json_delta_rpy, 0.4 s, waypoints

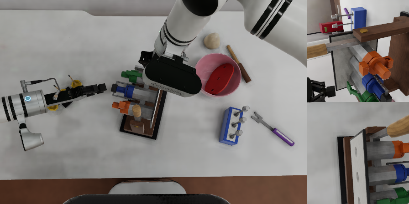R 389 -14 218, 5 20 -98, 24 95 20, 0. L 358 130 162, 35 -87 -35, 11 41 -91, 26. Camera 149 3 782, 27 -3 -96, -1 -100 3

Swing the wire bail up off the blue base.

{"right": {"position": {"x": 0.2, "y": 0.0, "z": 0.0}, "rotation": {"roll": 0.0, "pitch": 0.0, "yaw": 0.1}}, "left": {"position": {"x": 2.2, "y": -9.1, "z": -4.9}, "rotation": {"roll": -0.1, "pitch": 0.1, "yaw": -0.1}, "grip": 0.43}}
